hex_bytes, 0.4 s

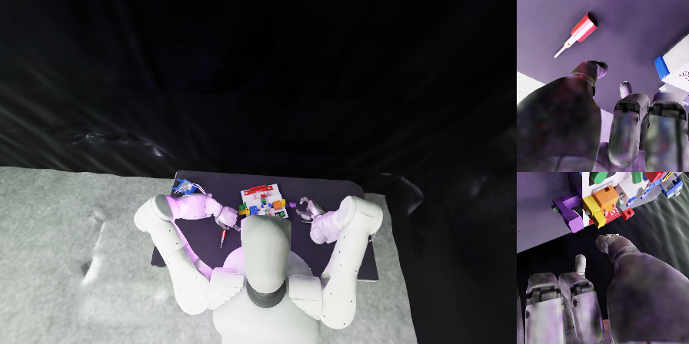R 247 1174 529, -57 71 42, -58 2 -81, 26, tips -39 -77 199, -35 -109 197, -18 -75 99, 1 -78 91, 19 -87 80. L -107 1239 429, 10 99 1, 99 -10 -6, 30, tips -44 76 197, -42 114 197, -17 75 101, 3 76 93, 21 82 84. Camera 1324, 2 85 53, 100 -2 0

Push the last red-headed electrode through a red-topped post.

800800800800800800B658008008008008008008008008008008008008008008007CC72E84884B7F785FA6B800800800800800800800800800800800800800800800
